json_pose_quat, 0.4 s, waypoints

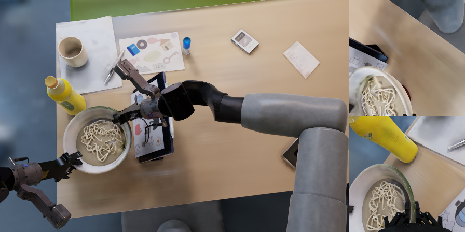R 430 116 96, 15 70 -69, 60 -62 -50, 8. L 295 247 97, 19 -50 -85, -60 62 -50, 8. Camera 163 -24 965, 27 -3 -96, -12 -99 0
{"right": {"position": [0.430, 0.116, 0.096], "rotation": [0.341, -0.881, -0.268, -0.191], "gripper": 0.008}, "left": {"position": [0.295, 0.247, 0.097], "rotation": [0.004, -0.333, 0.901, -0.278], "gripper": 0.008}}

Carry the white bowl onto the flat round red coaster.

{"right": {"position": [0.429, 0.116, 0.094], "rotation": [0.340, -0.880, -0.270, -0.192], "gripper": 0.032}, "left": {"position": [0.294, 0.249, 0.097], "rotation": [0.005, -0.337, 0.900, -0.277], "gripper": 0.032}}
